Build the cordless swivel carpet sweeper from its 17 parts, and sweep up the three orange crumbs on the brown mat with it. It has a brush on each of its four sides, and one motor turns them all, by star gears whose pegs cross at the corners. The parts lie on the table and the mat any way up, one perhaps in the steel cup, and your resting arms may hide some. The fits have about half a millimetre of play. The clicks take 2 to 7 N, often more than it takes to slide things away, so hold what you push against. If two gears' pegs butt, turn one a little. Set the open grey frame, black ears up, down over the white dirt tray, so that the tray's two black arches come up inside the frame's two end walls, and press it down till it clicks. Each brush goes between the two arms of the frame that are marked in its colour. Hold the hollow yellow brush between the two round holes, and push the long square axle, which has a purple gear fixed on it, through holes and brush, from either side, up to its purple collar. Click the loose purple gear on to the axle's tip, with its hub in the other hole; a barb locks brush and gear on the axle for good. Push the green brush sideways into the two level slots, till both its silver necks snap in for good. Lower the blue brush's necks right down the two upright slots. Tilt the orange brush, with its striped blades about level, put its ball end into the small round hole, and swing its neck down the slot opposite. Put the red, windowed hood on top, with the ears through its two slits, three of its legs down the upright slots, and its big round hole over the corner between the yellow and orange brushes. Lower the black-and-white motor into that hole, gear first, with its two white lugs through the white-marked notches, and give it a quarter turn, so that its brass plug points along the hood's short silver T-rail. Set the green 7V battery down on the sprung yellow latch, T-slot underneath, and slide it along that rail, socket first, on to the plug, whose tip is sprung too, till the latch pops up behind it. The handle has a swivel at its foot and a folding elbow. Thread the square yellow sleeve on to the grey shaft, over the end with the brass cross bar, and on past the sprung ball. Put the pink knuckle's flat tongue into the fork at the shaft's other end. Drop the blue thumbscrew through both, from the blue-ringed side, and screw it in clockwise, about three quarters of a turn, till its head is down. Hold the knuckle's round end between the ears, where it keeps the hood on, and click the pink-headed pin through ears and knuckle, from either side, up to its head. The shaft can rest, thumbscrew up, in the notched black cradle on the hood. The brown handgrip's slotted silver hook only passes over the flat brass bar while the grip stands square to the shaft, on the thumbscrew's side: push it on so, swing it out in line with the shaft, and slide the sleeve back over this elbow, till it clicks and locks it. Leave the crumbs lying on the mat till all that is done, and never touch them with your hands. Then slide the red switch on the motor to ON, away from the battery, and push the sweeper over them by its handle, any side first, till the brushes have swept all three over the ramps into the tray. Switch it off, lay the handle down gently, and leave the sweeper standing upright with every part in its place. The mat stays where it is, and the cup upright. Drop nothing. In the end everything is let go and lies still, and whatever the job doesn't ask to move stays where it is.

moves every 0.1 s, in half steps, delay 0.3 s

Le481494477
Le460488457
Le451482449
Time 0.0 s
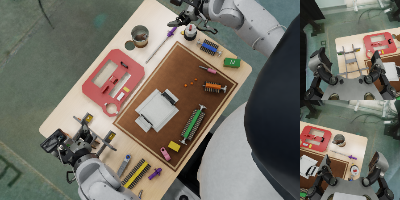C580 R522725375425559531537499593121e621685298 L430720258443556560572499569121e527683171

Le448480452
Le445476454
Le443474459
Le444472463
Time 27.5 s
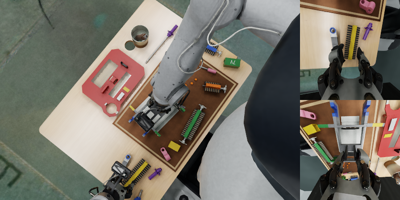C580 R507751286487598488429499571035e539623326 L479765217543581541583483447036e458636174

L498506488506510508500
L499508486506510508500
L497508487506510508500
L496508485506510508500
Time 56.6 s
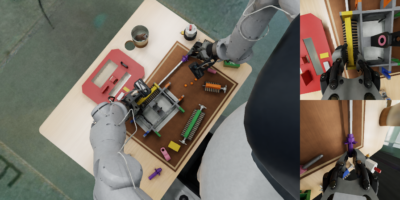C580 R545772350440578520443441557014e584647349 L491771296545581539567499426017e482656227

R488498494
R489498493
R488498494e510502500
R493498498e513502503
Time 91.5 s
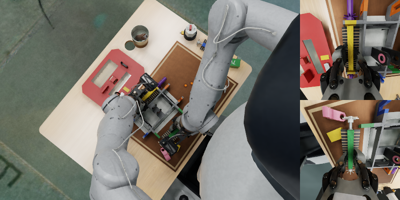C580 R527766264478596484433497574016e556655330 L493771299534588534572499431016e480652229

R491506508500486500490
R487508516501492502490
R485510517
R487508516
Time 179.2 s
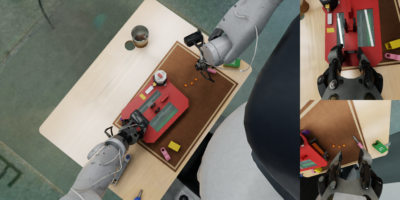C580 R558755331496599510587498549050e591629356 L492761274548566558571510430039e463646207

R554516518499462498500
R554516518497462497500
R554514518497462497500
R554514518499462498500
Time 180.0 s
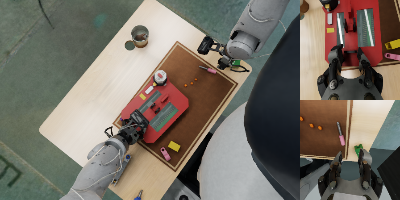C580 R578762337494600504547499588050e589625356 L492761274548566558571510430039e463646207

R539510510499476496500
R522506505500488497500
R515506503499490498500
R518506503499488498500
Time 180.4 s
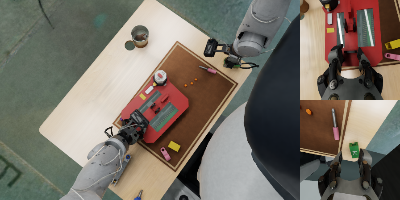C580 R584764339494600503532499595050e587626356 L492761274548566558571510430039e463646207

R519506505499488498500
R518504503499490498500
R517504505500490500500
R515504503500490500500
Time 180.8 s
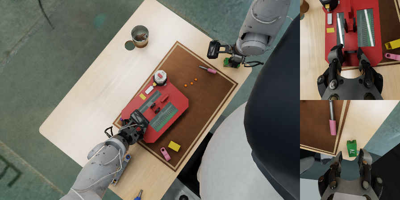C580 R588765340495600502523499597050e586627355 L492761274548566558571510430039e463646207

R517504502499490498500
R511504501499494498500
R506502501
hold
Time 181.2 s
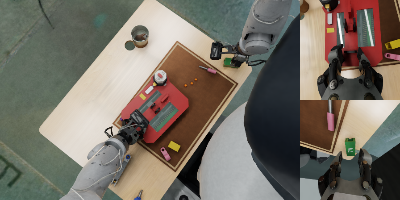C580 R590766341495600501516499599050e585627355 L492761274548566558571510430039e463646207

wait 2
R502516499
R500528497
R500528497
R500520497
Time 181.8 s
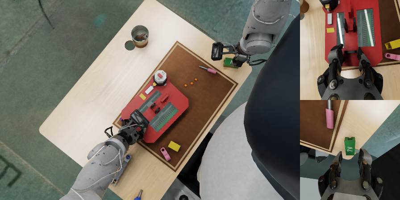C580 R591766341496600501515499599050e585628355 L492761274548566558571510430039e463646207

R499516498
R497516500
R497516500
R499514498
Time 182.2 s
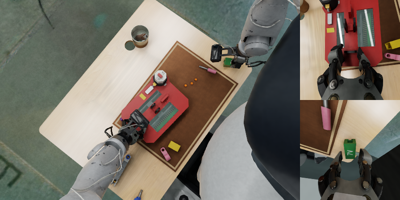C580 R591771341496600501515500599050e584633354 L492761274548566558571510430039e463646207

R499514498
R499514498
R499510498498500501460
R499504498498500501460
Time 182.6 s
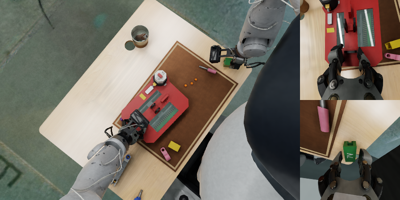C580 R591774341496600501515500599050e584635353 L492761274548566558571510430039e463646207

R498500501500500500463
R498500501500500500464
R498500501500500500464
hold
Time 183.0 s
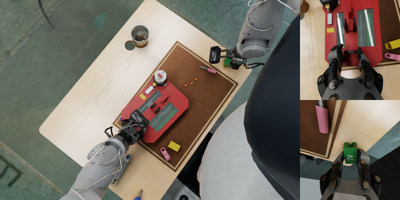C580 R591775340495600500515500599037e584637353 L492761274548566558571510430039e463646207

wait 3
R496472501500502500490
R493444501500506500490
R478446502501518502490
R468462502501528502490
R459474500501534502490
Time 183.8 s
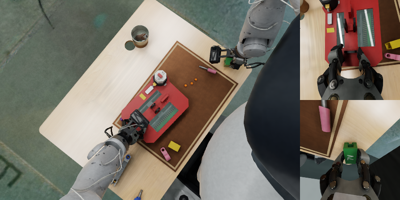C580 R591774340496600500515501599037e584635353 L492761274548566558571510430039e463646207

R455476498501538502490
R451476496500540503490
R453476497500540503490
R452476498500538503490
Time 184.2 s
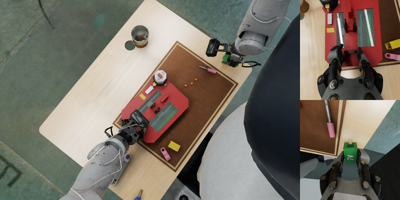C580 R586765340497600502536500593037e587627355 L492761274548566558571510430039e463646207

R453478497498538501490
R452478498498540501490
R452476498501540502490
R453476497501538502490
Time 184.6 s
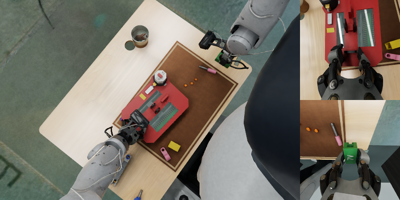C580 R578761339497600502561500580037e591624356 L492761274548566558571510430039e463646207

R452476495500538503490
R453476497500538503490
R453478497500538503490
R455478495498538501490
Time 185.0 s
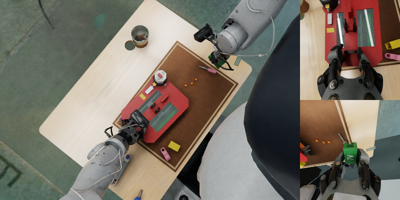C580 R569756338498600503581499559037e595623357 L492761274548566558571510430039e463646207

R457478494500538500490
R457478494501538502490
R457480491498538501490
R458480493498538501490
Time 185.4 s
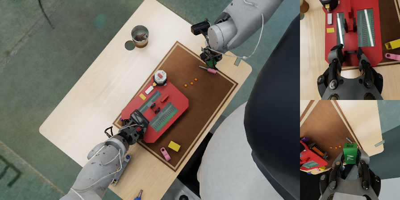C580 R561752338499600504594500534037e597624357 L492761274548566558571510430039e463646207

R456478497501538502490
R458478496500538500490
R455478495498538501490
R453480497501538502490
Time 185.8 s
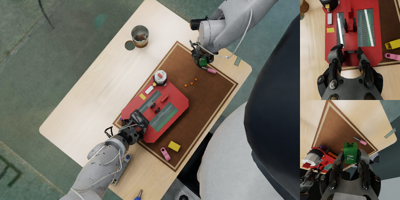C580 R552747336500600504600500505037e597625356 L492761274548566558571510430039e463646207

R456480497501536502490
R455478495498536501490
R456478497500538500490
R453478497501538502490
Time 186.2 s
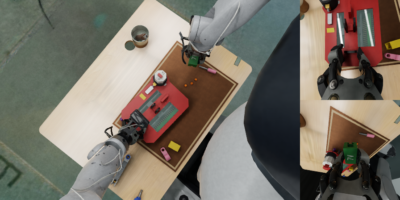C580 R544743335501600504597500476037e594626356 L492761274548566558571510430039e463646207

R455478495501536502490
R455478495500536500490
R454480491500536500490
R447484476501526502490
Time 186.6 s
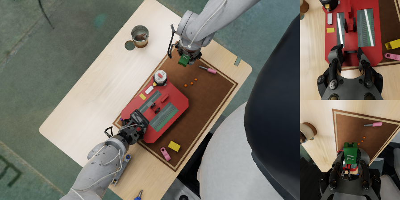C580 R537739334502600504588500453037e590626356 L492761274548566558571510430039e463646207

R442490460500516503490
R457494466498508501490
R461498465
R455500457
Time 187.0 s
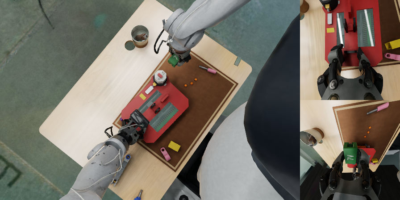C580 R526735331503600503573500431037e583627355 L492761274548566558571510430039e463646207

R446500443
R464500462
R464500462e473528483
R456502456e468536477
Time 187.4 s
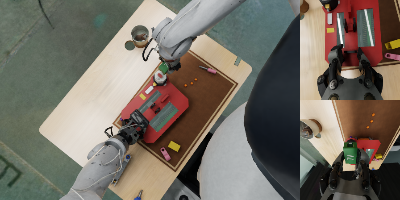C580 R517735323503600503571500429037e574630352 L492761274548566558571510430039e463646207

R446504440
R467502460
R468514464
R460526460
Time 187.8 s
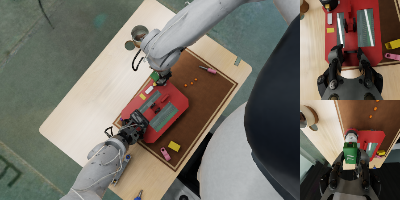C580 R509735315503600503571500429037e567634348 L492761274548566558571510430039e463646207

R461526455e468546464
R466536458e476552461
R470550460
R475548463
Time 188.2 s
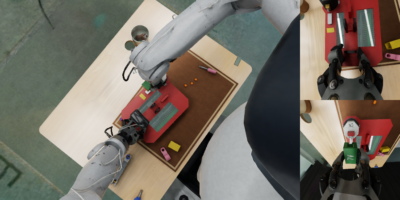C580 R502738308503600504571501430037e559639342 L492761274548566558571510430039e463646207

R479540474
R484536480
R488532482
R490526485e494526474
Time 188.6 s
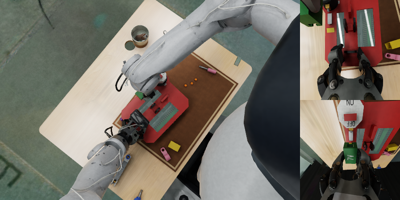C580 R496746301502600503571500429037e554647334 L492761274548566558571510430039e463646207

R494518489e499522483
R497516490
R497514493
R496514495
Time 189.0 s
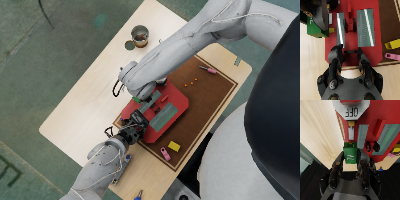C580 R493752298502600503571501430037e552651329 L492761274548566558571510430039e463646207

R496514495
R496514495
R498514494
R500508497
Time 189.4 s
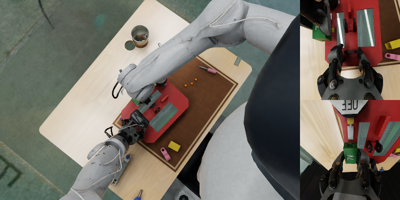C580 R492754297502600503571500429037e551653327 L492761274548566558571510430039e463646207

R502504499
hold
hold
R503504500
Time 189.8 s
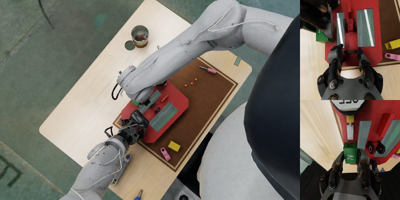C580 R491757296502600503571500429037e550654325 L492761274548566558571510430039e463646207

R503506500
R503508500
R501508502
R502504499
R502502499
hold
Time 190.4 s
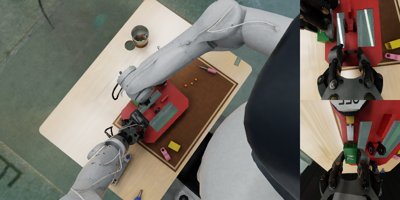C580 R492758296502600503571500430037e550655324 L492761274548566558571510430039e463646207

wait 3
R500502500
R500506500
R501508502
R501508502
R503506503
R504504505
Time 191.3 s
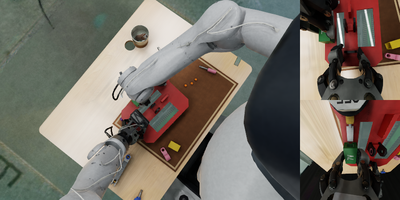C580 R492759296502600503571500430037e550655324 L492761274548566558571510430039e463646207

R505502506
R508502509
R512502511
R511502514
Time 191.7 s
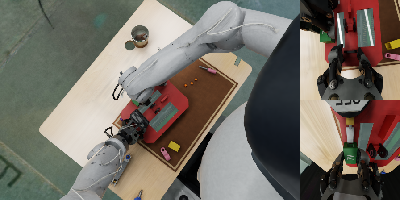C580 R492760297502600503571500430037e550656324 L492761274548566558571510430039e463646207

R511502514
R512502518
R511502517
R506502511
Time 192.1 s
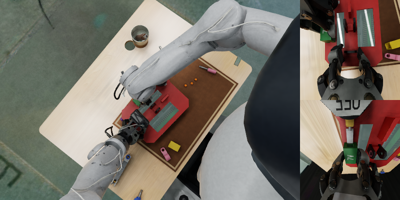C580 R493760297502600502571500430037e551655325 L492761274548566558571509430039e463646207

R503502507
R503502507
R503502507
R503502507
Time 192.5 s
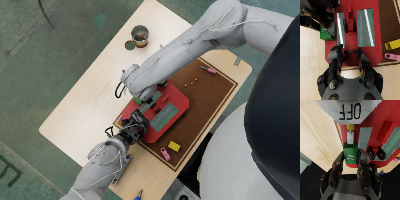C580 R494760298502600502571500430037e552655326 L492761274548566558571510430039e463646207

R503502507
R503502507
R503502507
R503502507
R503502507
R503500507
R503500507
R504502505
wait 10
R509500511
R515498519
R520500525
R520500525
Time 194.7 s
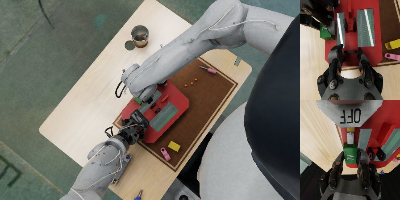C580 R494760299502600502571500430037e552655326 L492761274548566558571510430039e463646207

R520498522
R519498520
R511500514
R506500511
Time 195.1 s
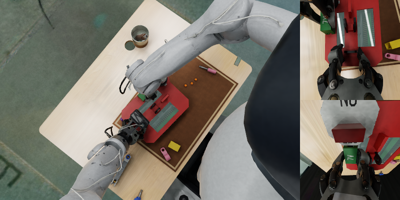C580 R498760303503600503571500430037e555654330 L492761274548566558571510430039e463646207

R508498509
R509498511 L500500500
R509500511 L499500498
R506498511 L497500497
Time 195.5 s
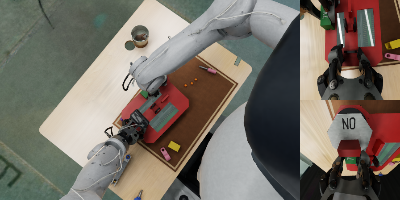C580 R501760305503600503571500430037e557654332 L492761274548566558571510430039e463646207

R509498511 L496500495
R506500511 L496500495
R506500511 L495502497
R505500509 L496502495
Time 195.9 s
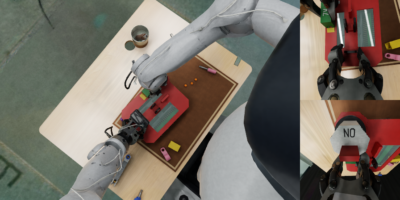C580 R502760307502600502571500430037e559653334 L492761274548566558571510430039e463646207

R503500510 L496502495
R503500510 L496502495
R503500510 L496502495
R503500510 L496502495
R503500510 L496502495
R503500510 L496502495
R503500510 L496502495
R505500509 L496504495
R505500509 L496504495
R503500510 L496502495
R501500504 L499500498
R499500498500500500490 L501498502
hold
R499500498500500500514 L501500502500500500514
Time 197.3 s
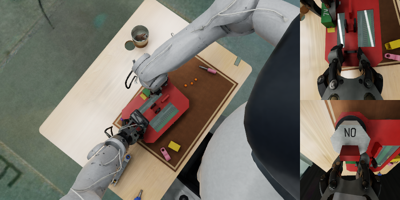C580 R502760307502600502571500430037e559653334 L492761274548565558571510430039e463645207

R499500498500500500512 L501500502502500499512
R499500498500500500510 L503500500502500499510
R497498493 L507500499
R497498493 L509500498
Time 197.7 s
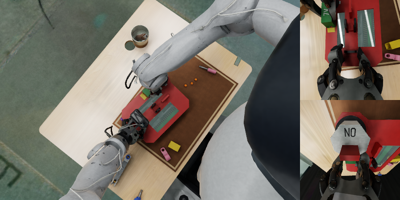C580 R503760307502600502571500430042e559653334 L491761275548566558571510430044e463645207

R497498493 L509500498
R497498493 L509500498
R497498493 L510500500
R498498494 L510500500
R497498497 L507500499
L507500499
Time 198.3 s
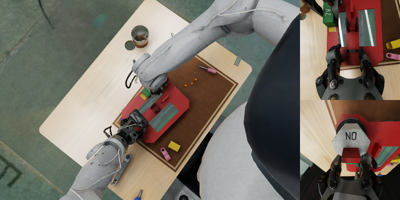C580 R503760307503600503571500430047e559653334 L491761275547566559571510431049e463645207

L507500499
L507500499
L507500499
L506500501
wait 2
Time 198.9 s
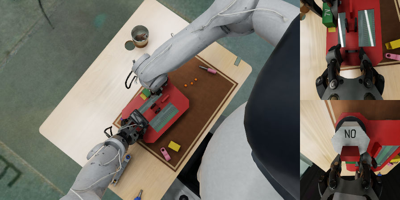C580 R503760307502600502571500430047e559653334 L491761274548565559571510431049e463645207

hold
R500470500 L490478485
R500442500 L479458471
R494424505 L472462469496494501500
R497422505 L483474473491490502500
R497438505 L495482478493492501500
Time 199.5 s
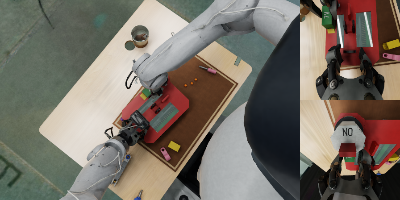C580 R503756306503600502571499430047e560652336 L491758273549565558571509430049e462643206

R508448509503490503482 L504494479488484502482
R522452511504482502482 L513504474483474501482
R537472517507472502489 L527506473479472499488
R546494519510466502500 L527508476479470499500
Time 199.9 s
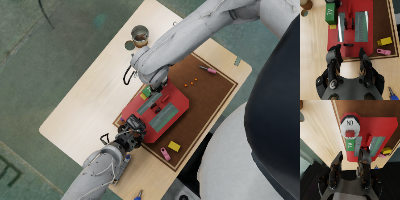C580 R503743307502600502572500431044e562645341 L489754267544568558575506435046e458636201

R556506519510464500500 L526508479479470499500
R554508518510462500500 L527510473477470498500
R554508518510462502500 L530510473477470498500
R555508517510464502500 L530510473477470498500
